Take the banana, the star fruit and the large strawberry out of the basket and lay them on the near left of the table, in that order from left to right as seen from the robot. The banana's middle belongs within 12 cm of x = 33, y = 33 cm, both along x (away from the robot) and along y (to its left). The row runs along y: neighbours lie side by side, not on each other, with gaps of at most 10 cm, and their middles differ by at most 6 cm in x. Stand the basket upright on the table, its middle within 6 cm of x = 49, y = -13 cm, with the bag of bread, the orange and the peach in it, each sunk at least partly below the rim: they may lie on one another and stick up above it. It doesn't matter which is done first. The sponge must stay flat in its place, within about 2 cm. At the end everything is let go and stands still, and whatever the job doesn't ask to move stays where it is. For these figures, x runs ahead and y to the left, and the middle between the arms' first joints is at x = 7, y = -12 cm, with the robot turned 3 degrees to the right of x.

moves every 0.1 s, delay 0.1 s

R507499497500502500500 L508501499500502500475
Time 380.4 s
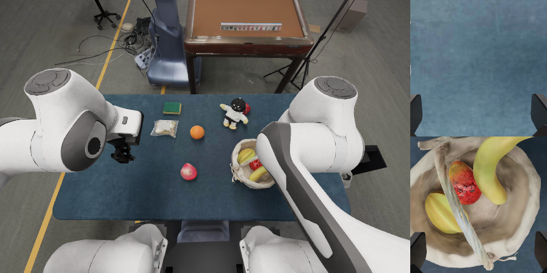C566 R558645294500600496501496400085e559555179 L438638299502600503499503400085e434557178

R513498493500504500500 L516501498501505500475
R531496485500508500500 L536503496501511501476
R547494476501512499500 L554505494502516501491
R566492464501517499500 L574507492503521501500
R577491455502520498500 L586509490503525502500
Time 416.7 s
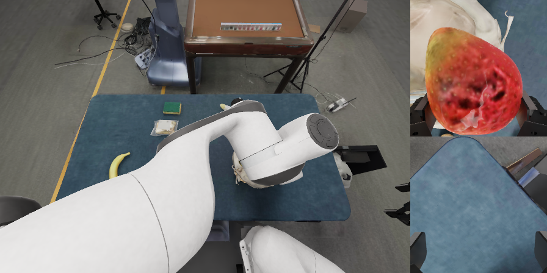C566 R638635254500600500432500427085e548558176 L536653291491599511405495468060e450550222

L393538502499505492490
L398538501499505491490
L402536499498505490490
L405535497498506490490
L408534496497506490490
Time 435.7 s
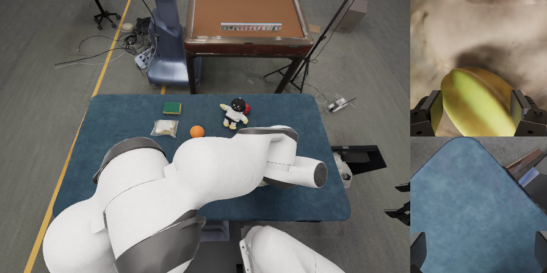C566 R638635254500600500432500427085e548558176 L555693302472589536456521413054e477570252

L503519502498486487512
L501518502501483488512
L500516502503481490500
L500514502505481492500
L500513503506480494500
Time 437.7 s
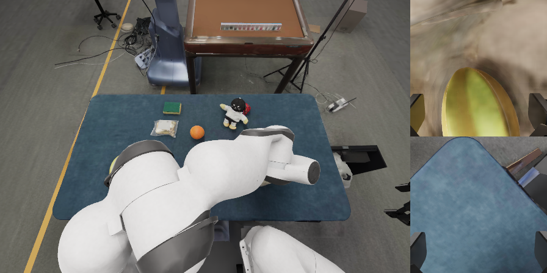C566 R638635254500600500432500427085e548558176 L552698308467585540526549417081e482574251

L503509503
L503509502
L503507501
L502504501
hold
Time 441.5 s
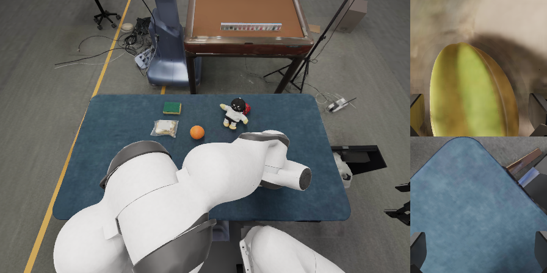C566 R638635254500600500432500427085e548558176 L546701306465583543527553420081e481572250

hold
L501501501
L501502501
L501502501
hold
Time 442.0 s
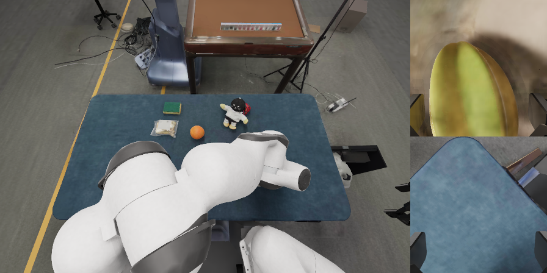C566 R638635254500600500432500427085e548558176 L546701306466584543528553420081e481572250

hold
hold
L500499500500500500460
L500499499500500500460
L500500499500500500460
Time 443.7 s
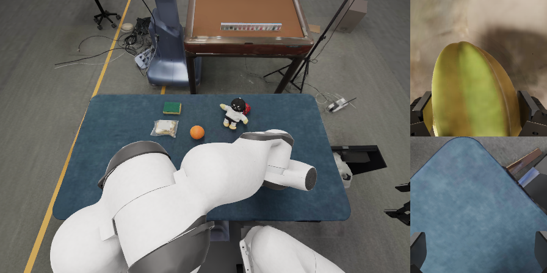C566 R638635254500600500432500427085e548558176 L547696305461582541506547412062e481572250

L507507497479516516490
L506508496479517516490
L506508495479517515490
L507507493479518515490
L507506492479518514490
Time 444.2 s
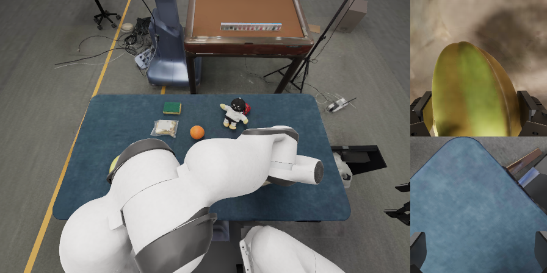C566 R638635254500600500432500427085e548558176 L547696305455582535477528407062e482574253

L507505491479518514490
L508504490479518514490
L509501488479519514490
L511499487479520513490
L512495485478521511490
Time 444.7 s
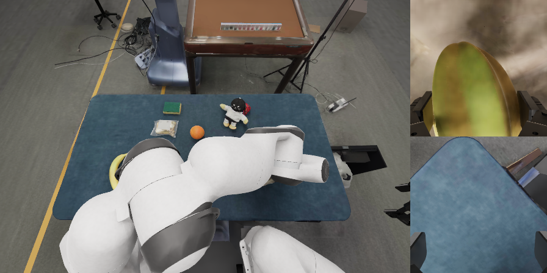C566 R638635254500600500432500427085e548558176 L549694302451581533451505413062e483576254

L513491484477522509490
L513486482475522506490
L513482480474523504490
L513477479473524502490
L512473477473525501490
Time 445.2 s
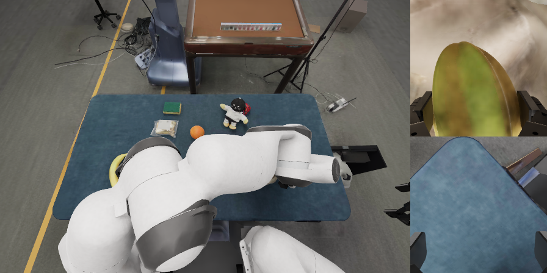C566 R638635254500600500432500427085e548558176 L554689297455585527427482434062e481575255

L512469476473527500490
L513467475472528499490
L514464473472529498490
L516461472471530498490
L515460473474527498490
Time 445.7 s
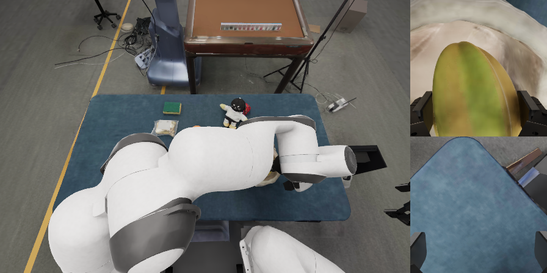C566 R638635254500600500432500427085e548558176 L560677290464592514409469471062e476571255

L515459475476524498490e493492495
L512467479481519498490
L509474483484514499490
L504484487488509500490
L502491489491505501490
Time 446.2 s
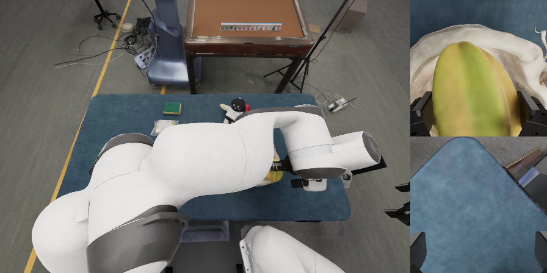C566 R638635254500600500432500427085e548558176 L564667285469595506405469497062e473568253

L500496491492503501490
L500497492493502501490
L500497492493502501490
L500497492493502501490
L500497494494502501490
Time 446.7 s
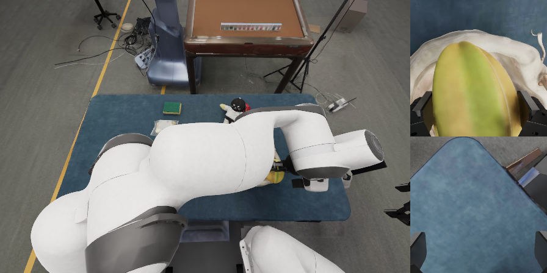C566 R638635254500600500432500427085e548558176 L564666283469595503405469501062e473568253

L501498497496501500490
L502499499
L502501499
L501502499
L501503499
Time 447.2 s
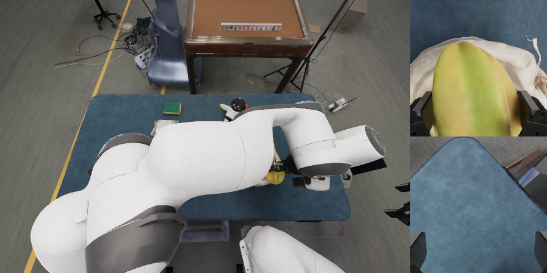C566 R638635254500600500432500427085e548558176 L564665282469595500405469503062e473568253

L501503499
L501503500
L501502500
L501502500
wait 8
L497493501
L494486501501500499490
L482469502501499497490
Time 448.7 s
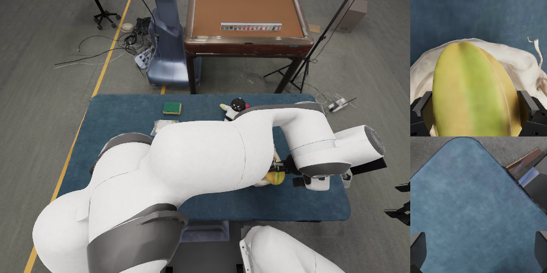C566 R638635254500600500432500427085e548558176 L564664282469595500405469503062e471567253

L469454502502499496490
L444450503503499493490
L421452504505499491490
L401476504508499489490
L387499506510497489490
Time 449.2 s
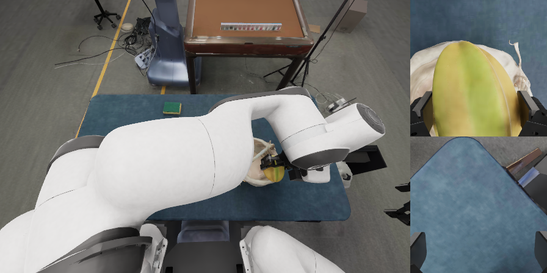C566 R638635254500600500432500427085e548558176 L554650283482598493402482502062e460558241

L379519506512496489490
L377528506512495489490
L380529506512495487490
L385526506511495486490
L391523504510495485490
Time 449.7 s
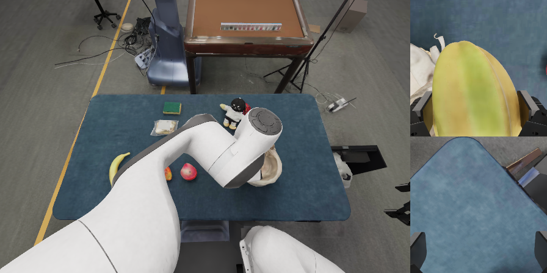C566 R638635254500600500432500427085e548558176 L516659286497600498400497497062e445549207

L396522501508495484490
L400522500507496484490
L403522499507496483490
L405523498507496483490
L408523497506497483490
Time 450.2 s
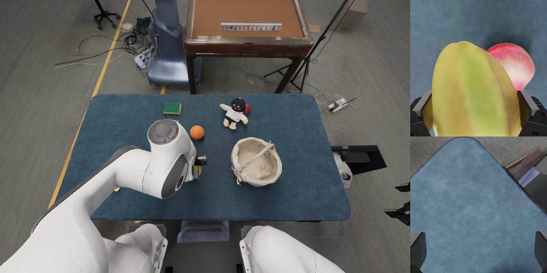C566 R638635254500600500432500427085e548558176 L479670289514599502401514492062e437552191

L409524496506497483490
L410524498506496482490
L407524501506496484490
L403525501505496486490
L409528500502496485490e443491540
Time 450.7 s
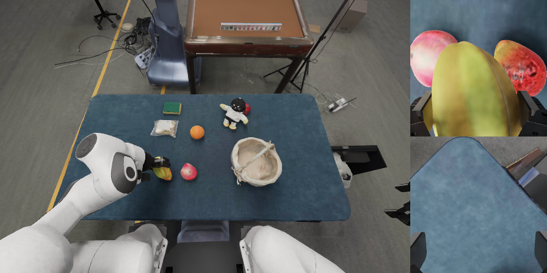C566 R638635254500600500432500427085e548558176 L445678290533594508407534489062e434552189

L414533501500497484490e402499542
L425543503499498486490e386508545
L429554505499499488490e378518547
L442565503499499491490e381525549
L452576499498500494490e388530555
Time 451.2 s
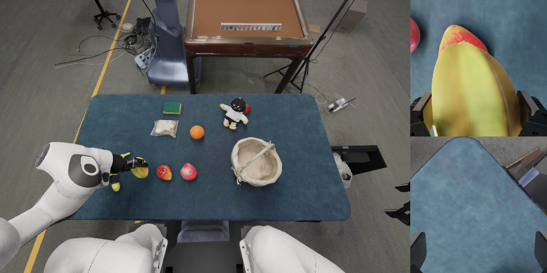C566 R638635254500600500432500427085e548558176 L426683292546588512413547487062e417552197

L461579495498500496490e400532554
L471580491497500497490e411534553
L480574489496500498490e423533547
L488566488496500499490e435532541
L497552489496500499490e451526531
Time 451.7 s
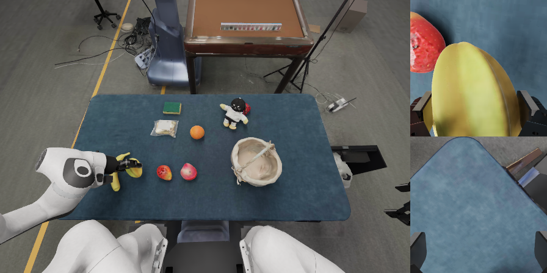C566 R638635254500600500432500427085e548558176 L416696293548587513414549488062e398557205

L506535491497500497490e466520520
L515518496499500496518
L518507499500500495518
L518503499501500495518e478516488
L518503498501500495513e475519485
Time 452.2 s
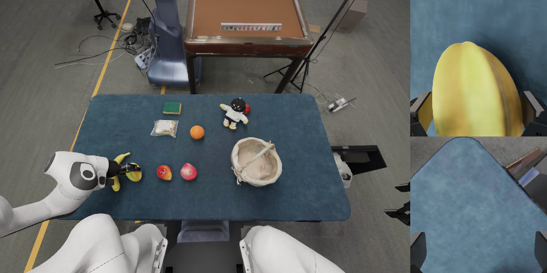C566 R638635254500600500432500427085e548558176 L412706291545589509412546487079e390561212

L519503499501499494500
L521502500502498493500
L519501500502499494500
L514500500501500496500
L507500501
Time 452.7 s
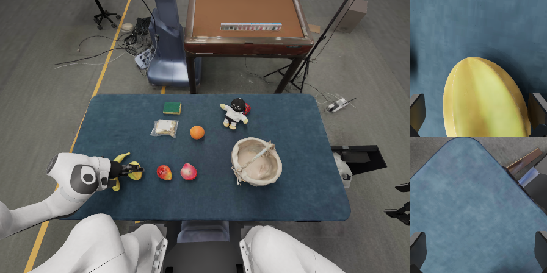C566 R638635254500600500432500427085e548558176 L416707290549586510415550486080e386564210

hold
L496501500
L495501499
L496501498
L496501498
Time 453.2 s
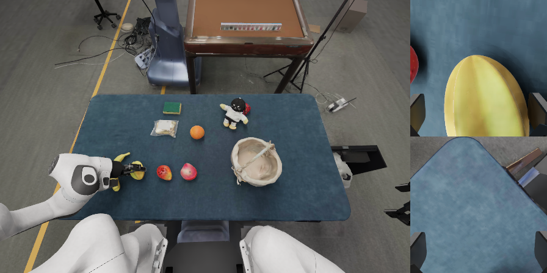C566 R638635254500600500432500427085e548558176 L418707291551585511416552486080e384566209

L496501498
L496501498
L496501498
L496501498
L496501498
L496501498
L497501499
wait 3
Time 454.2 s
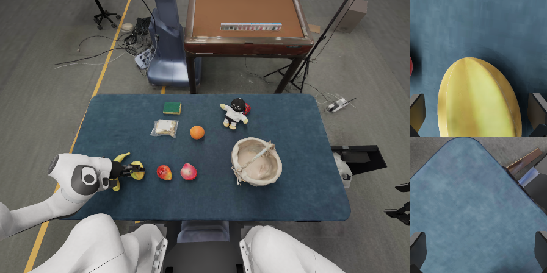C566 R638635254500600500432500427085e548558176 L416707290549587510415550486080e385565209

hold
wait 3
L498493499
L494487499
L486472497e507502456
L478460493500499499500e511505438
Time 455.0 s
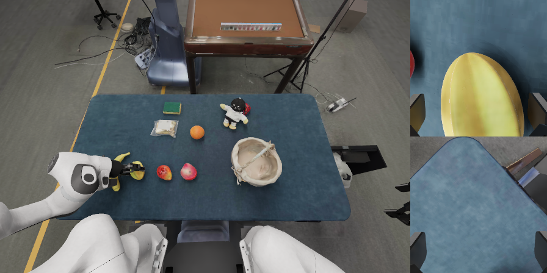C566 R638635254500600500432500427085e548558176 L416705291549587509414550487080e386565208

L477453496499496498505
L482449503500494496505
L496455519497489494500
L508462532494485492500e489511488
L521472551487476491500e484504527
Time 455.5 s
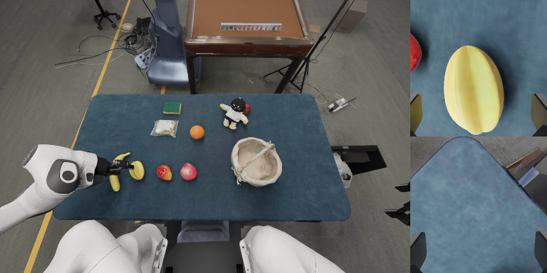C566 R638635254500600500432500427085e548558176 L408691291546589506415546475085e391562200

L528479564480471490500
L532486574475467490500
L528493578470465492500
L522498578467464496500
L517498578465464498500
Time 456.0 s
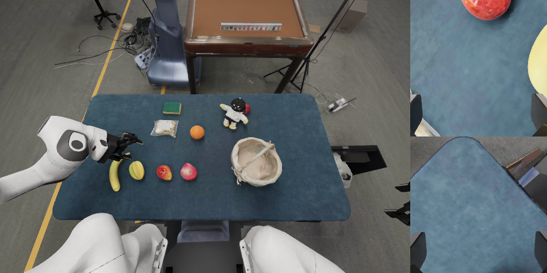C566 R638635254500600500432500427085e548558176 L420687314554584502438542434085e388563217

L516497578465464499500
L517495577465463498500
L519497574466463497500
L520500571467464495500
L520506564470468493500e484551560
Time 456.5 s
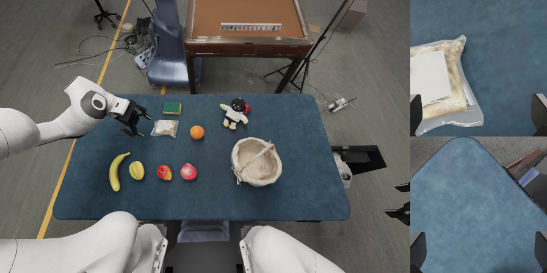C566 R638635254500600500432500427085e548558176 L429683346550586490482500402085e394568249

L519514557472471491500e481556556
L513529542478478491500
L507542530483484492500
L501545516489491493500
L498542506493496494500
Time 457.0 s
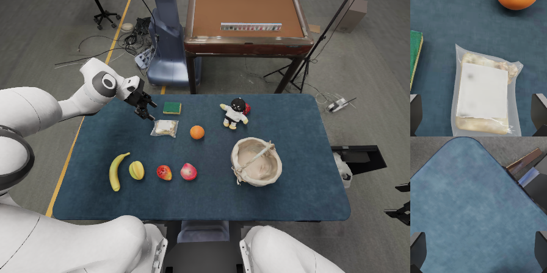C566 R638635254500600500432500427085e548558176 L435687363556582486510477403085e394578264

L497531501495499495500
L496521499497499496500
L497514499497499497500
L497512498498500497500
L498512498498500497500
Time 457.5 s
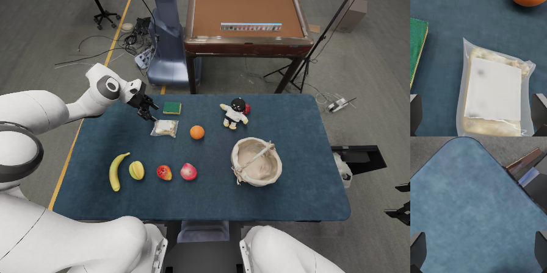C566 R638635254500600500432500427085e548558176 L435692363558580485511474404085e392584268

L498513497498500497500
L499512497498500497500
L499510498498500497500
L499506499
hold
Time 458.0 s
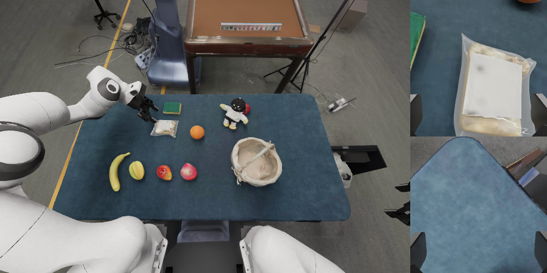C566 R638635254500600500432500427085e548558176 L435695363559579484511472405085e391585268

L499498501
L499496500
L500496499
L501497498
L501497498
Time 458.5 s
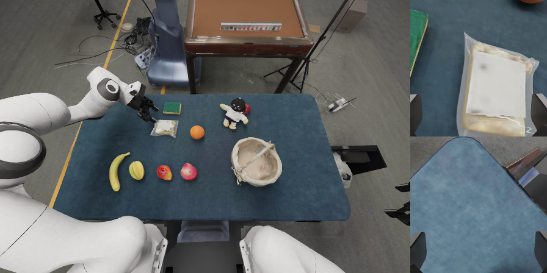C566 R638635254500600500432500427085e548558176 L435695363560578483511472405085e390587269

L501497498
L500498498
L499498497
L499499497
L499499497
L499499497
L499499497
L499499497
L499499497
L500500498
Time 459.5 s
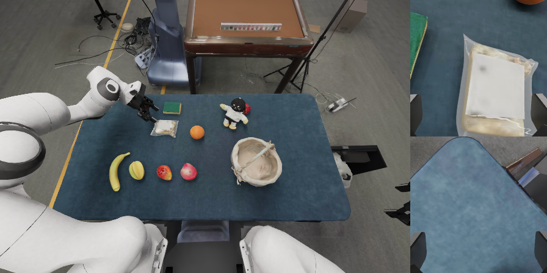C566 R638635254500600500432500427085e548558176 L434695363560578483510472405085e391587269

hold
hold
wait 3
L500506498
L501512495
L501521491500498500500
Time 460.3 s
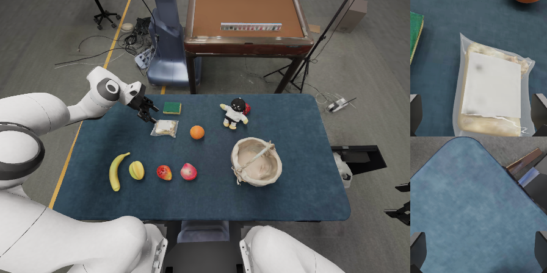C566 R638635254500600500432500427085e548558176 L435695362560578483510472405085e390586268

L500529489501496500500
L500529487501496500500
L500527485501497500500
L500520486
L499514489
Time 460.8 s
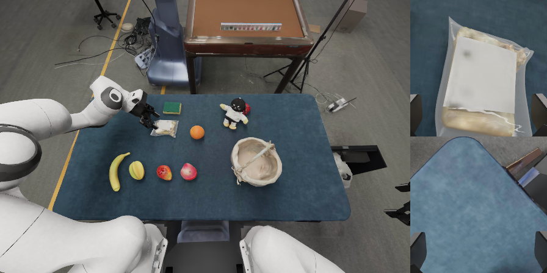C566 R638635254500600500432500427085e548558176 L435703356560578484512471405085e389586267

L499512493502498500500
L499511496504498501500
L500511498506499501500
L500511498506499501500e493502495
L500511498506499501500e492502494
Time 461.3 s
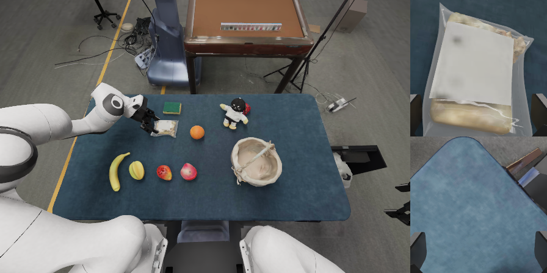C566 R638635254500600500432500427085e548558176 L435707354560579487513475404085e387586266

L500512498507499501500
L500514498507500501500
L500515498507500501500
L500514498505500501500
L500513499503500501500
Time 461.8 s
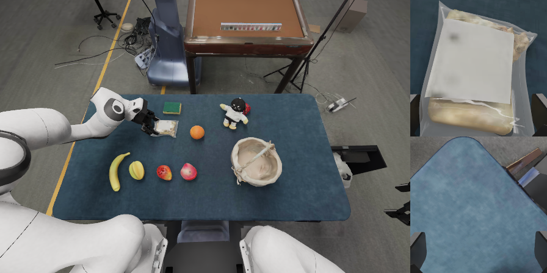C566 R638635254500600500432500427085e548558176 L435709353559580494514482402085e386586264

L500511499
L500510500
L500510500
L500510500
L500510500
L500510500
L500510500501500501460
L500510500501499501460
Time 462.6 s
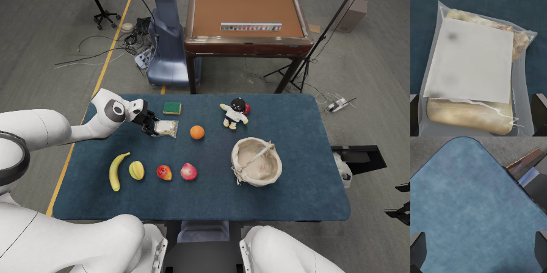C566 R638635254500600500432500427085e548558176 L435709353559580494513483402084e385586263

L500510500501499500460
L500509500501499500460
L500509500501499500460
L500509500501499500460
L500509500
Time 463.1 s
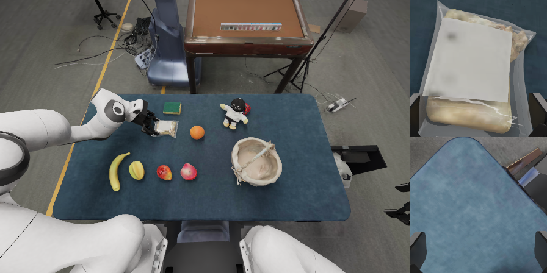C566 R638635254500600500432500427085e548558176 L435709353559581494513483402079e385586263

L500509500
L500509500
L500509500
L500509500
L500509500
L500502500
L500494500
L500481500
L500469500
L499449500
L499434499
L510427495500501503490
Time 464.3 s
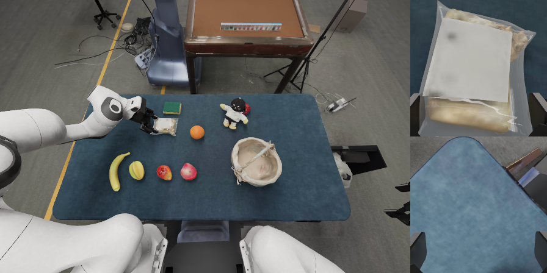C566 R638635254500600500432500427085e548558176 L435699353560580496512486402079e387580259

L521427491501503506490
L546441484503508510490e539455475
L565455478505512514490e546457480
L579466475506515516490
L582474475508517518490
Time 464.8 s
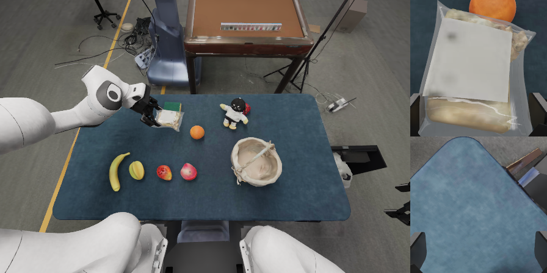C566 R638635254500600500432500427085e548558176 L449677350553585493501492400079e397567251

L580476478508518519490
L578476481509519520490
L578474485509519520490
L579471487508519519490e551487500
L580469487507520518490e544494506
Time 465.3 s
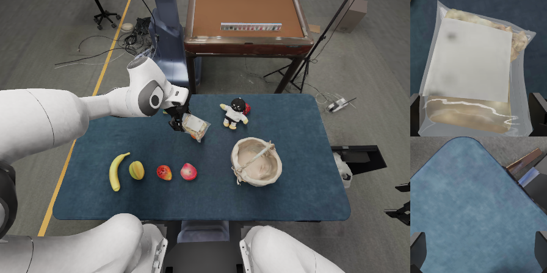C566 R638635254500600500432500427085e548558176 L485669337529595490470499405079e417558249

L582466489505520517490
L584463491504520515490
L585463492502520515490
L583466493501519513490
L582471494499518511490e527537559
